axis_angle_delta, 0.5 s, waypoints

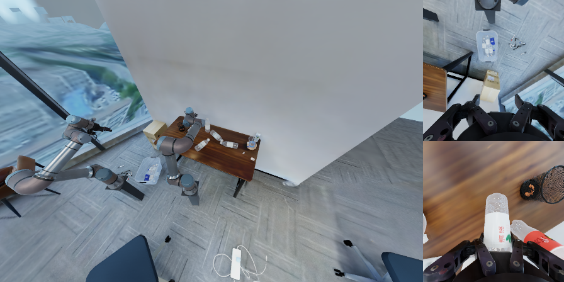R 673 -381 107, 28 -6 -96, 75 64 18, 60. L 370 469 261, 48 0 -88, -2 100 -1, 87. Camera -422 -669 1125, 65 5 -76, 7 -100 0

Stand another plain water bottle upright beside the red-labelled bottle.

right position: 0.8 -2.5 1.8; rotation: -0.64 -0.66 0.39 30.2; gripper: 2.0
left gripper: 8.7
